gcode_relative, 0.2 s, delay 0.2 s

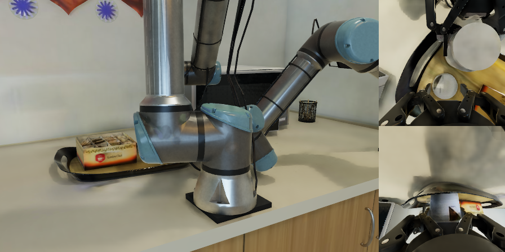R 326 379 59, 83 38 -42, -41 91 1, 81. L 421 378 27, 0 0 -100, -41 91 0, 84. Camera -603 833 372, 85 -47 -23, -49 -87 0

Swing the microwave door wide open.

T1 G91 G1 X-0.6 Y0.8 Z2.9 A0.3 B-0.1 C0.1 S41.8
T2 G91 G1 X-0.1 Y0.0 Z8.3 A0.0 B0.0 C0.0 S84.3
